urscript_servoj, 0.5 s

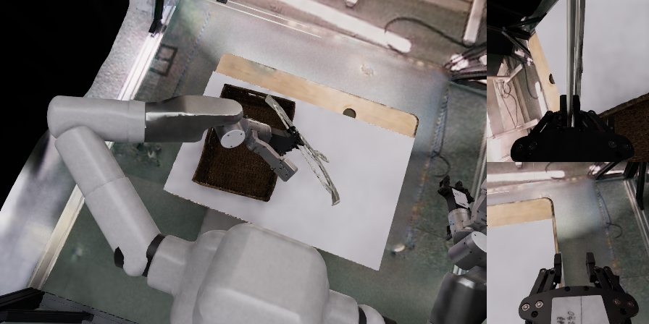R joints -30 51 31 -113 65 46 -9, 428 -476 225, 78 -7 -62, -11 -99 -3, 30. L joints -99 50 114 -120 -25 10 -22, 376 -16 273, 26 -71 -65, -68 35 -65, 6. Camera 103 52 1159, 19 7 -98, 33 -94 0
servoj([-0.5161, 0.8919, 0.5339, -1.9751, 1.1286, 0.7963, -0.1636]) # right
rq_move(144) # right
servoj([-1.7213, 0.8731, 1.9830, -2.0887, -0.4302, 0.1747, -0.3799]) # left
rq_move(232) # left

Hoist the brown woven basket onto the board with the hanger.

rq_move(141) # right
servoj([-1.5994, 0.6290, 1.9645, -1.9465, -0.2183, 0.1271, -0.3011]) # left
rq_move(255) # left
